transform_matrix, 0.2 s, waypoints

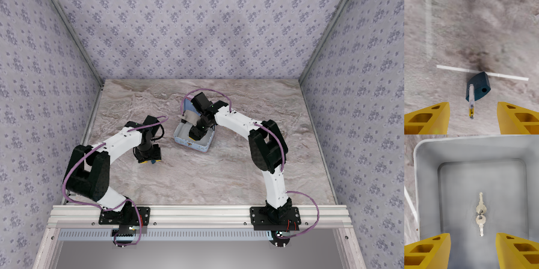R 355 24 78, 13 40 -91, 91 -40 -4, 39. L 232 218 45, -1 0 -100, 16 -99 0, 41. Camera -164 -8 945, 50 0 -86, 0 -100 0
right matrix: 0.382 0.914 0.133 0.355 0.825 -0.402 0.398 0.024 0.417 -0.042 -0.908 0.078; gripper: 0.039
left matrix: 0.987 0.159 -0.006 0.232 0.159 -0.987 0.001 0.218 -0.006 -0.002 -1.000 0.045; gripper: 0.041

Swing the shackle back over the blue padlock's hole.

right matrix: 0.367 0.913 0.179 0.355 0.802 -0.408 0.436 0.022 0.471 -0.017 -0.882 0.114; gripper: 0.040
left matrix: 0.987 0.163 -0.005 0.233 0.163 -0.987 0.005 0.218 -0.004 -0.006 -1.000 0.045; gripper: 0.042
